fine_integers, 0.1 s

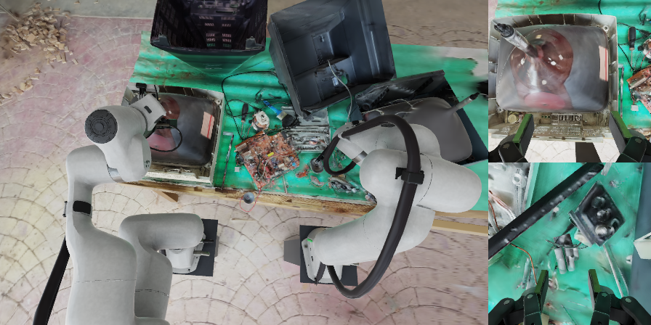R 422 -425 58, 12 3 -99, 27 -96 1, 53. L 350 358 410, 49 2 -87, 0 -100 -2, 91. Camera -30 52 1172, 32 1 -95, 6 -100 1
42210,-42491,5768,-30953,-4321,-1855,5311,34982,35769,41047,-30215,35,-7920,9077

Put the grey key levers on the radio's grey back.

42276,-42306,5011,-30829,-4035,-2583,5347,34983,35768,41051,-30214,36,-7920,9080
